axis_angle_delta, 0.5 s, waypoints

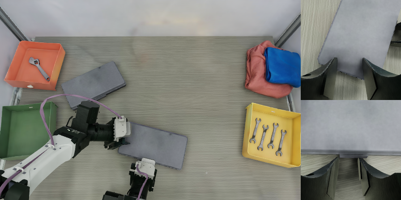R 209 12 19, 87 -21 -45, -23 -97 1, 33. L 308 82 57, 8 -83 -55, -99 -10 1, 45. Camera 135 -7 863, 37 1 -93, 1 -100 0

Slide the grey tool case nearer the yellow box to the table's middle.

right position: -0.9 -0.2 -0.2; rotation: 0.19 0.98 0.00 27.9; gripper: 3.3
left position: -0.5 0.5 -0.9; rotation: 0.68 0.67 0.30 3.9; gripper: 4.4
